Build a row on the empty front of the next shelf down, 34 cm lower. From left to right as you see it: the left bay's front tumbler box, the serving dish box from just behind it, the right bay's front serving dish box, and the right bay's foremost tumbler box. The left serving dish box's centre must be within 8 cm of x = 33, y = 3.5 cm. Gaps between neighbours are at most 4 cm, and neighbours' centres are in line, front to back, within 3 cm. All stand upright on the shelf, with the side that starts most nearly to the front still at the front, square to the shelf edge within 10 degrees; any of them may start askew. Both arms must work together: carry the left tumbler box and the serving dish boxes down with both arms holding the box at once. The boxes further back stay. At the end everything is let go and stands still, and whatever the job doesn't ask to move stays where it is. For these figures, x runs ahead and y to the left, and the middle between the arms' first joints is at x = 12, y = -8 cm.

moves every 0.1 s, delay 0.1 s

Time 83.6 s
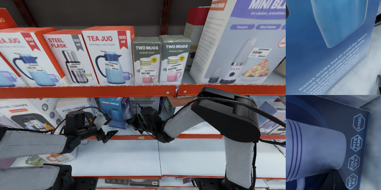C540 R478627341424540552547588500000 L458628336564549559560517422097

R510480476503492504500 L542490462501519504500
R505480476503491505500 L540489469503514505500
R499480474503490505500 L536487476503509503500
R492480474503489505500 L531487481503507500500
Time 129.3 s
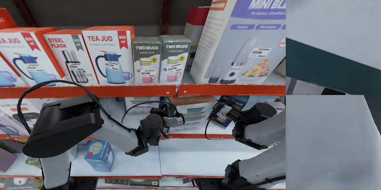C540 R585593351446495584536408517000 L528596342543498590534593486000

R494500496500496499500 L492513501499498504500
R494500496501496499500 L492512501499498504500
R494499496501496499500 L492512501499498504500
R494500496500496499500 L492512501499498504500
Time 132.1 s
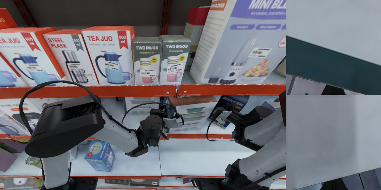C540 R587598350445497584527405514000 L528597342542499591532594486000

R499500498 L494508501
L494508500
L494508500
L494508501
L494508501
L494508501
R489497499496496505500 L505502501496505499500
R478494498491492510500 L516495501493511496500
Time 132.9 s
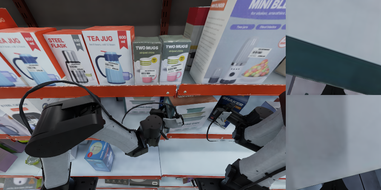C540 R587599350445497583526405514000 L528598342543499591531594486000

R471493492492486508500 L526483493495516492500
R467493486496482504500 L534464485499520486500
R465495484499479501500 L535459482502521486500
R464488482501479500500 L538445481503523484500
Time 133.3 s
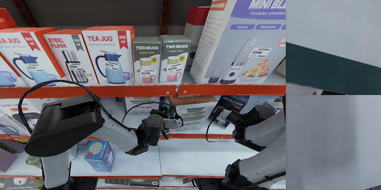C540 R585598350444499583532407520000 L529601343545505589529594480000

R462481480502478500500 L541430479504525481500
R462482480502477500500 L540431479505525481500
R462489481500477500500 L540432478505524480500
R462496482499477500500 L539433477505523480500
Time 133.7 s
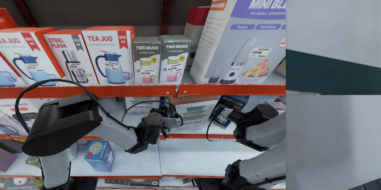C540 R585594349445497583532407517000 L529601344547507588528593478000

R462496482499477499500 L539433476506522480500
R462496482499476499500 L539432476506522481500
R462496482500476499500 L539433476506522481500
R462496482501476498500 L539432476506522481500
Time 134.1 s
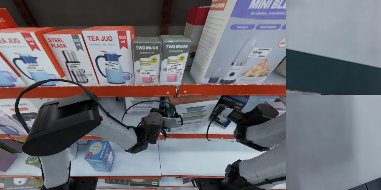C540 R585594349445497584533408518000 L529601344547507588528593477000

R462497482500476498500 L539433476506522481500
R462498482499476499500 L538432476506522481500
R462497482500476498500 L538432476506522481500
R462496482500476498500 L538433476506522481500
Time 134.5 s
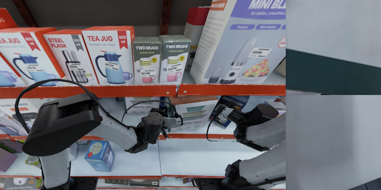C540 R585594349445497584533408519000 L529601344547507588528593477000

R462496481501476498500 L538433476506522481500
R462496481501476498500 L538433476506522481500
R500500500500500500500 L500500500500500500500
R500500500500500500500
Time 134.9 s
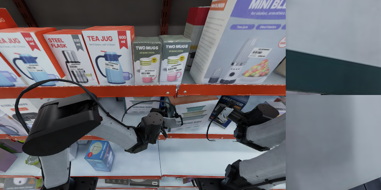C540 R586594349445496584533407518000 L529601344547507588528593477000

R497500499 L502497499
R494500499 L502497499
R494500499 L502497499
R494500499 L502497499
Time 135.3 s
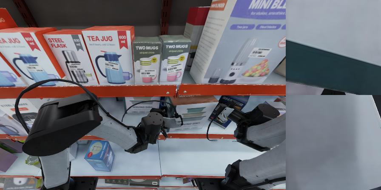C540 R586594349446496584533407517000 L529601344548507588528593477000

R495500499 L498494499502504500500
R495500499 L491488499505509501500
R494500499 L488487498506511502500
R494500499 L490488498505509503500
R494500499 L494488498503506501500
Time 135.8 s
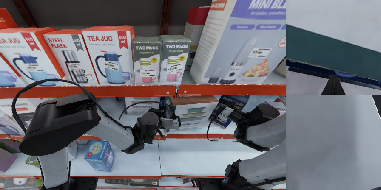C540 R586594349446496584533407517000 L528600343553505585526594479000

R494500499 L496491498502503500500
R495500499 L494492499
R495500499 L493492500
R495500499 L493493501
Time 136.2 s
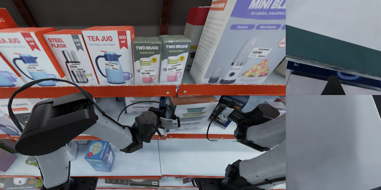C540 R586594349446496584533407517000 L529600343556504583524595479000

R495500499 L493493501
R495500499 L493493500
R495500499 L492493501
R495500499 L492493501
R496500499 L492493501
R497500499 L492493501
R498500499 L492493501
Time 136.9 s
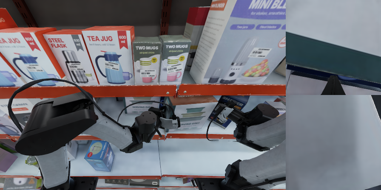C540 R585594349445496584533407517000 L529599343556504582524595480000

L492493501
L492493501
L494493501
L497495501
L498498500
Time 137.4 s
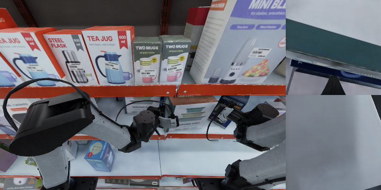C540 R585594349445496584533407517000 L527598343556503583524595480000

hold
hold
R504506499501500497500
R511518498504502493500
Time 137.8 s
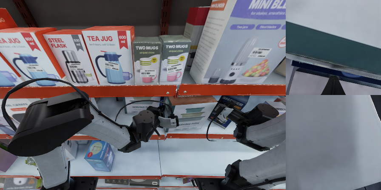C540 R585594349444496583532407518000 L527598343556503583524595480000

R515524497505502491500
R514524498501503495500
R512513500500504498500
R513505502500506499500
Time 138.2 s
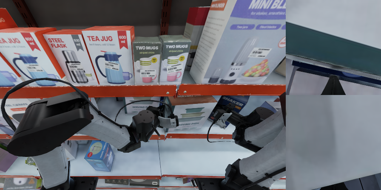C540 R585598347440497580524404514000 L527598343556503583524595480000

R513505503499506500500
R513505503499506500500
R513504503499507501500
R513504503499507501500
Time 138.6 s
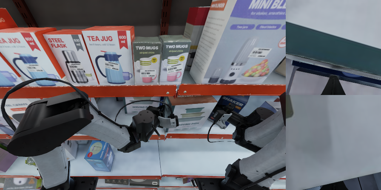C540 R585599347440497580523404514000 L527598343556503583524595480000

R513504504499507501500
R513504504499507501500
R513504504499507501500
R513504504499507501500
R513504504499507501500
R512503504499506501500
R509502503499505501500
R507501503500504501500
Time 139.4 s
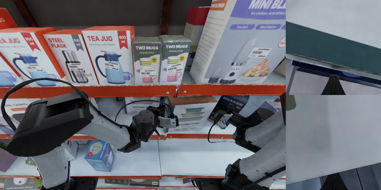C540 R586599347441497581523404514000 L527598343556503583524595480000

R506501503500504501500
R506501503499504501500
R506500503499504501500
R506499503500504501500
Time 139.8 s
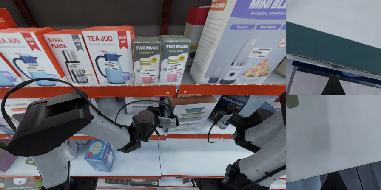C540 R586600347441498581524404514000 L527598343556503583524595480000

R506498503501504500500
R506498503500504500500
R506499503500504501500
R506498503500504500500
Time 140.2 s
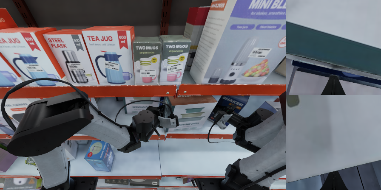C540 R586600347442498581524404515000 L527598343556503583524595480000

R505497503501504500500
R505498503501503500500
R505497502501503500500
R505498502500503501500
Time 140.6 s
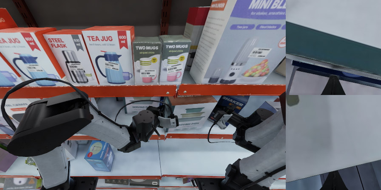C540 R586600347442498581523404514000 L527598343556503583524595480000

R505498502500503501500
R505499502500503501500
R493494504499500502500 L502506501498499500500
R481490505497497504500 L502512502496497501500
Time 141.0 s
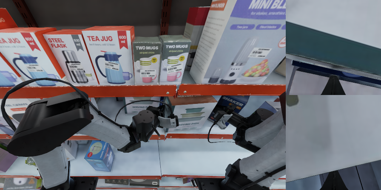C540 R586600347442498581523404514000 L527598343556503583524595480000

R471491497498492503500 L502507500496501499500
R466493489500489501500 L503500498497505497500
R458500480499484500500 L503494496498508495500
R459500480499483500500 L505493494498509495500
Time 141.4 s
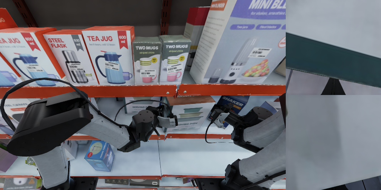C540 R582599348441498581526405517000 L525599344555504583525595479000

R453496475499478500500 L515482483500516493500
R446491471500474500500 L524471471501524490500
R450491472501475500500 L529471469501524490500
R455476477505477499500 L533456466503527487500
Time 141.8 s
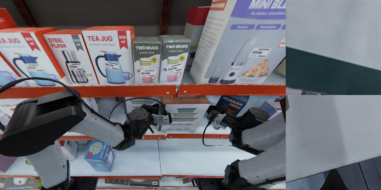C540 R575599345437499578526406520000 L519598347553505585526594478000

R460461482508479499500 L537442462504530484500
R463463483508480498500 L540447461504530485500
R463462483508481497500 L538451461504530487500
R463461484508482497500 L535460461503530491500
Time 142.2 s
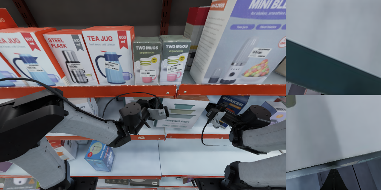C540 R572593344436497577526405518000 L515588347554498584534592481000

R456463474509478495500 L531466455502531493500
R451469466508474494500 L529470449502532493500
R454478458507474493500 L526479443502530495500
R459480453509474491500 L524487441501528498500
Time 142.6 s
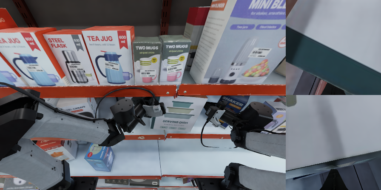C540 R567590342434499575527406523000 L511581344557494582538591481000

R462482447510474492500 L523493436500527500500
R464483443511473492500 L521496435500526502500
R464482440511473493500 L519497434500525503500
R464479438512472493500 L516496435500524503500
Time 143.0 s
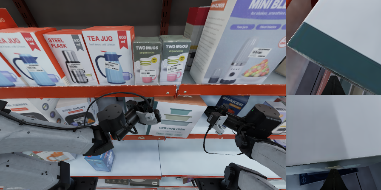C540 R563588332429503571521406525000 L507580333563495577535591477000

R461477436513470494500 L511495438500524504500
R458478435512469495500 L507495440500523504500
R462479444511470496500 L511494450500522503500
R463480447511473495500 L509492450500522503500
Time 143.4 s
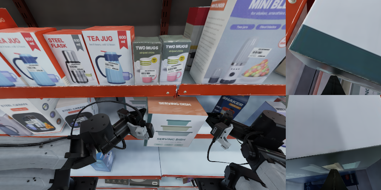C540 R557587320423504564516404525000 L501581321569501573527593473000

R463480447510475495500 L505493448499523504500
R467475452514477495500 L508492452500522503500
R467475452515476495500 L507485451500524501500
R466476449512475495500 L503485448499526504500
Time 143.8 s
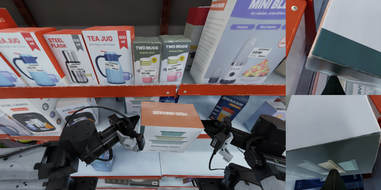C540 R551589311418508557511405529000 L495582312572508569518594471000

R468475453513476495500 L505484452499525503500
R470483460512476493500 L505488458499524503500
R470492466508476491500 L502498463499523507500
R475490471508479493500 L506497466499522506500
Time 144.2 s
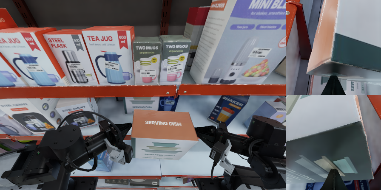C540 R543592303412516545499405532000 L488586306575518563504595468000

R479496477509481493500 L511499468499523505500
R480503480510482492500 L513508468498524507500
R481503481509483494500 L514509469498524506500
R482507484508484493500 L518516469497525507500
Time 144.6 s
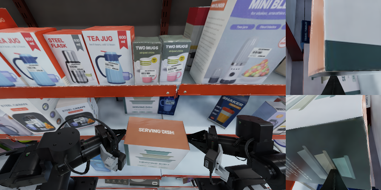C540 R538599299411529534482407531000 L483592304574529561489594469000

R482511487508484491500 L521526469496527511500
R483505488508485494500 L522527469495527511500
R482506491508486494500 L526530469496529512500
R481506494509486493500 L529532470496530512500
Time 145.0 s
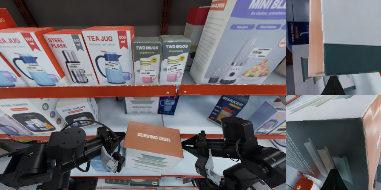C540 R535610298415545528463412530000 L481600305572538559475592470000

R478510495508485492500 L531538470496532513500
R476509497508486493500 L534539468495534512500
R476493499508487500500 L534526465494533507500
R472489503509488503500 L536524465493533505500
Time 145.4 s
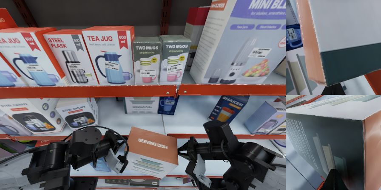C540 R535627297428566522441425530000 L482615308565553555454585473000

R467488507509489504500 L538523468494533503500
R465485506509489506500 L538518468493531501500
R461485508508489507500 L540521467493532501500
R457486513510489508500 L541522470494531500500
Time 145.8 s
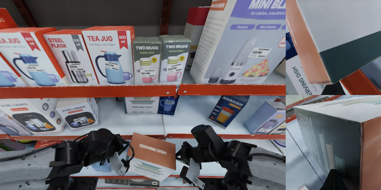C540 R536639297441578519427438528000 L482628309559564550438575477000

R454487515510490508500 L544520473494530499500
R451488518510491510500 L547519475495529498500
R449490522511492512500 L550519479496528496500
R446488525512493513500 L552516481496526494500
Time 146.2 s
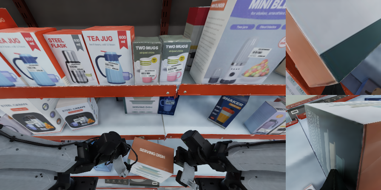C540 R536652297454587518417450524000 L483642311552571547426565483000

R442486533513495517500 L552517483495525491500
R439486541514497521500 L555516485495524488500
R439477537512497523500 L555504483494522486500
R439465531510495524500 L555492479493522484500
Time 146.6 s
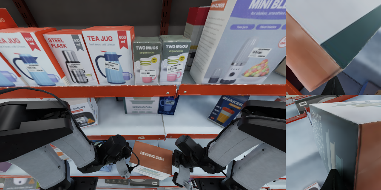C540 R537662300461589522413456523000 L483654313548575546420558488000

R439459528509494524500 L558480480493521481500
R439458527509494525500 L559476482494520480500
R439458527508494525500 L559476482494519481500
R439459526508494525500 L559476482494519481500
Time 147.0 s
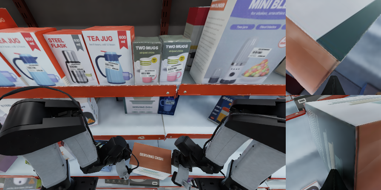C540 R537663300462589524413456523000 L482657312547576544418557489000

R439458526508493525500 L559476483494519480500
R439458526508493525500 L559476483494519480500
R438458526508493525500 L558476483494519480500
R438458525508493525500 L558476483494519481500
R438458525508493525500 L558476483494518481500
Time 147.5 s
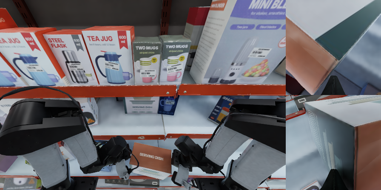C540 R537663301462589524413456523000 L483657312548576543418557490000

R438458525508493525500 L558476483494518480500
R438458525508493525500 L558476483494518480500
R500500500500500500500 L500500500500500500500
hold
R496498502 L503499499
R495497502 L503500498
R496498502 L502502497
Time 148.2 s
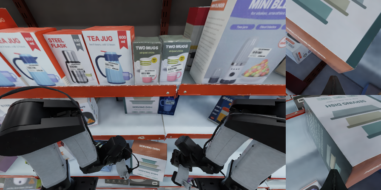C540 R537663301461589525413456523000 L483656312549575544419558490000

R496498502 L502502497
R496498502 L501503497
R496498502 L501502497
R496498502 L501503497
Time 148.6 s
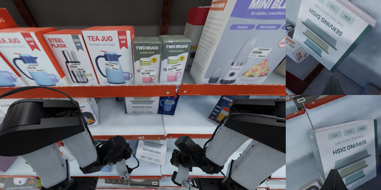C540 R537663301461589525413456523000 L483656312549575544419558490000

R496498502 L502503497
R496498502 L501503497
R496498502 L501503497
R497498502 L501503497
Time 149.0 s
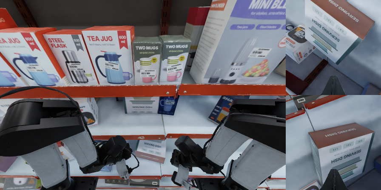C540 R537663301461589524413456523000 L483656312549575544419558491000

R497498502 L501503497
R497498502 L500502499500500501500
R497498502 L500501499
R497498502
R497498502
R497498502 L499503499
R497498502 L498503499
R498499502 L498503499
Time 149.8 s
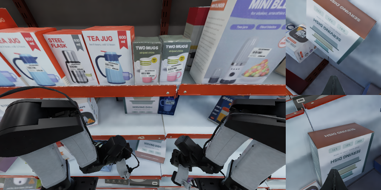C540 R536663301461589525413455523000 L484655313550574544420559491000

L499503499
L499503498
L499503499
L498503499
L498503499
L499503499
L499503499
L499503499
L499503499
R501501499 L499503498
R504502498500500499500 L499503499
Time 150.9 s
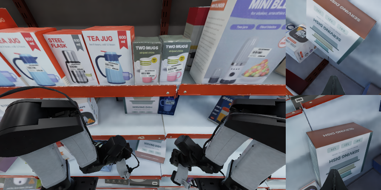C540 R536662301460588525414455522000 L484655313550574544420559491000

R505503497499500498500 L498503499
R506504496499500497500 L498503499
R506503497 L499503499
R506503497 L499503498
R506503497 L499503498
